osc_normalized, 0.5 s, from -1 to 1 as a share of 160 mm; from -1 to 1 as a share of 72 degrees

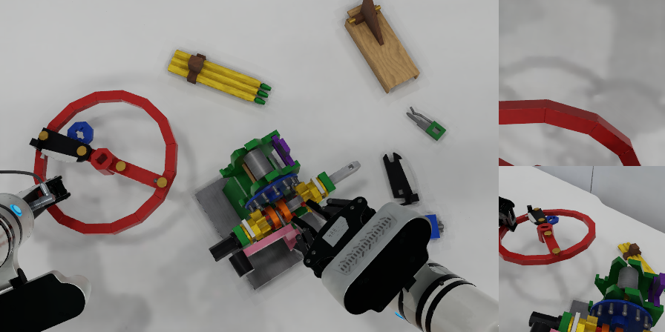R 320 -18 144, 57 45 -69, 67 -73 8, 16. L 398 284 75, 44 -5 -90, -27 95 -18, 12. Camera 165 64 935, 27 -3 -96, -11 -99 0

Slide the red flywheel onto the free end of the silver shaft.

[0.282, 0.404, 0.268, 0.090, -0.300, 0.289, -0.13, -0.210, -0.596, 0.337, -0.338, 0.095, 0.188, 1.00]
